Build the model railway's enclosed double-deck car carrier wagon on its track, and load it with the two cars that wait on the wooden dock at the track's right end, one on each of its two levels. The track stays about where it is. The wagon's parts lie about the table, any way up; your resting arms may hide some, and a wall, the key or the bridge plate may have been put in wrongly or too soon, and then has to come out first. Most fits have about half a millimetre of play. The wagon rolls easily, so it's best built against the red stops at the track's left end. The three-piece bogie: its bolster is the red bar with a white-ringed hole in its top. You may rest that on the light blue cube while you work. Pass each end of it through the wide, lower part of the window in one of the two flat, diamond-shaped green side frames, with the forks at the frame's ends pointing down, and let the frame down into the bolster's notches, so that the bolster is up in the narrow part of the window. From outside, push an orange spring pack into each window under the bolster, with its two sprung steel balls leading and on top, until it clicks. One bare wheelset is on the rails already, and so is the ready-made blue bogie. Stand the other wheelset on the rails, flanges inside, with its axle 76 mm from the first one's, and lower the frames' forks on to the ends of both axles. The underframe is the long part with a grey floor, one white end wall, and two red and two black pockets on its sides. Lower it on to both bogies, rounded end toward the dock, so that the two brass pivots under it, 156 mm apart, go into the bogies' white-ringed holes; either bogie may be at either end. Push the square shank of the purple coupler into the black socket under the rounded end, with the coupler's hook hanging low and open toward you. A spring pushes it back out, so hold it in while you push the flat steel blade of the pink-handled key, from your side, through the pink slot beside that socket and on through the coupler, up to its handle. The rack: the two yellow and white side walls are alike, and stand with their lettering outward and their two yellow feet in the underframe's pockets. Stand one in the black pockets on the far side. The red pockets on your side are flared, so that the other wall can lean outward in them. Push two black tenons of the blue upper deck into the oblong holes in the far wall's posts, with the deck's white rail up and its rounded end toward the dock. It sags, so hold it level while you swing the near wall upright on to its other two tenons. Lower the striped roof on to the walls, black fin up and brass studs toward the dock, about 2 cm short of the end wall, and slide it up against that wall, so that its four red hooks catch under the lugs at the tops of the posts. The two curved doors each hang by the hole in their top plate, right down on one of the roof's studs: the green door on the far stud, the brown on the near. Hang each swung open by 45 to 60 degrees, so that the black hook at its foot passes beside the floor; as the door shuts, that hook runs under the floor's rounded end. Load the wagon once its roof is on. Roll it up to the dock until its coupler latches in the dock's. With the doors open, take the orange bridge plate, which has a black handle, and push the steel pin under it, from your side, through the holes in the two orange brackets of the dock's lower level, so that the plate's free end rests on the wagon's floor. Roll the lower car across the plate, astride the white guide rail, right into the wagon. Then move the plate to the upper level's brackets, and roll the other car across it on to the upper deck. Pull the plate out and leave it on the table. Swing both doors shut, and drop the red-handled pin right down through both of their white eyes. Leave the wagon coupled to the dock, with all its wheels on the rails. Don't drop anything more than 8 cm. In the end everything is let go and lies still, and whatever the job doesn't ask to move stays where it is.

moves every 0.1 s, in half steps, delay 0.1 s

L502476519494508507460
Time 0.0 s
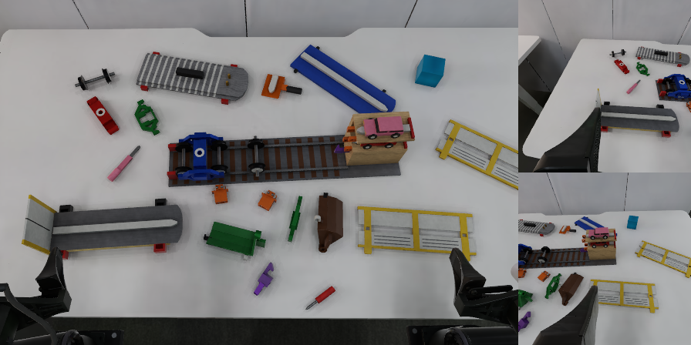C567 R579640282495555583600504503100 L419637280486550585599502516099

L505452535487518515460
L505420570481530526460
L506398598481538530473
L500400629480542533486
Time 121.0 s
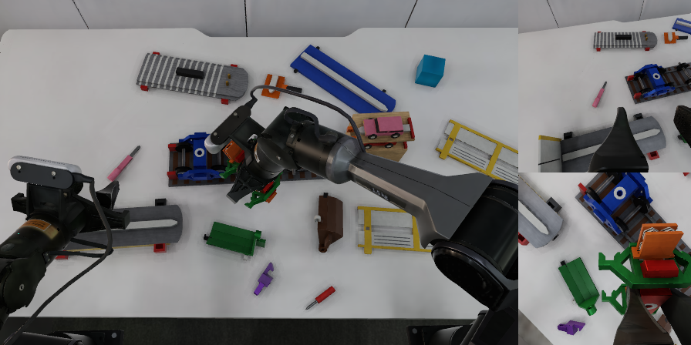C567 R498676327481596518562498579026 L436654313515564575598499482052

R500500520532424473490
R501502522530424474490
R501506522529424472490
R501508522528424470490
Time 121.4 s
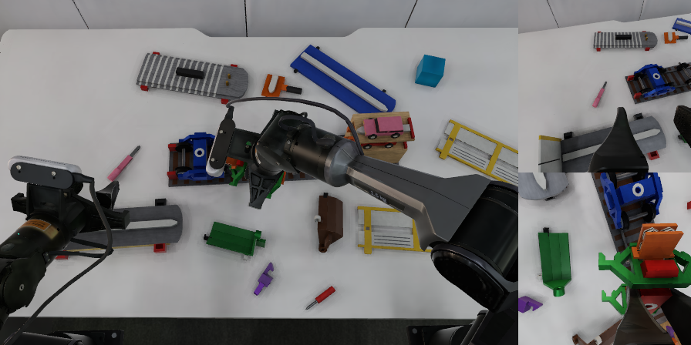C567 R500676330486596525522479595026 L436654313515564575598499482052

R501510522527424468490
R499514522527424466490
R499516522524424465490
R502518523523424463490
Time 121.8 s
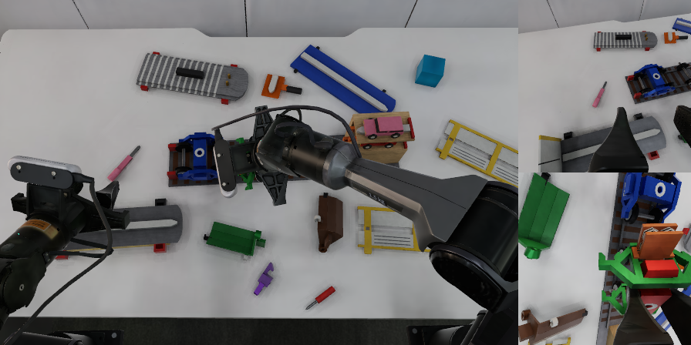C567 R502676333491594532477466591026 L436654313515564575598499482052

R502518525522424462490
R503518527522426462490
R504518529522426460490
R506518528519426459490
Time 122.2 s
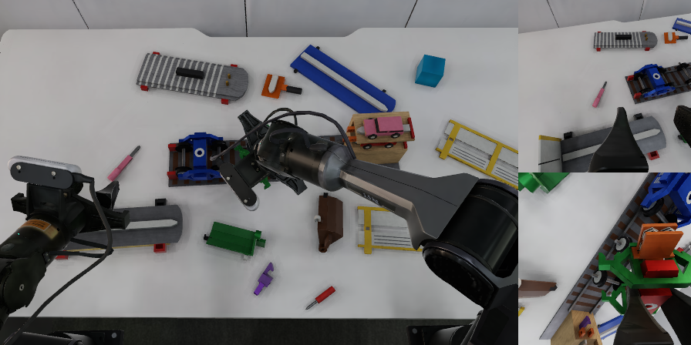C567 R504678336495592539436467569026 L436654313515564575598499482052

R507518530519426459490
R508520534518426457490
R511522535516430458490
R513522534515432459490
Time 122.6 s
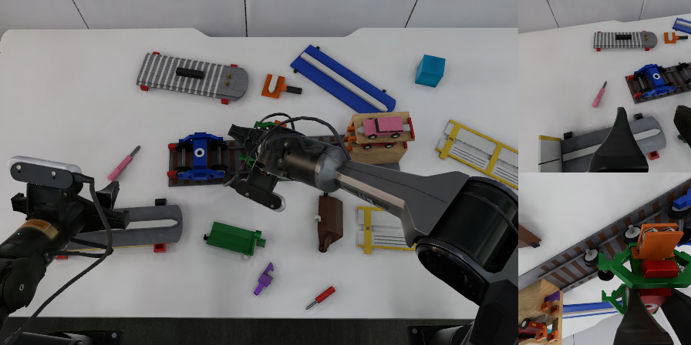C567 R505680339498589545410478539026 L436654313515564575598499482052

R511528530513444466490
R507534525511454471490
R501540517507470482490
R499542512504480489490
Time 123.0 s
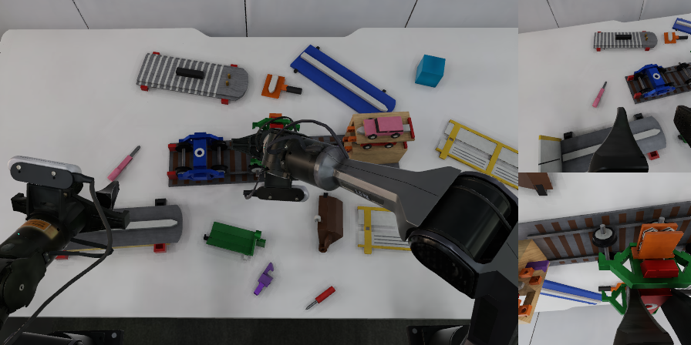C567 R508684344500586551400497504026 L436654313515564575598499482052

R497540508502490495490
R496536506501494497490
R495524504
R497516503
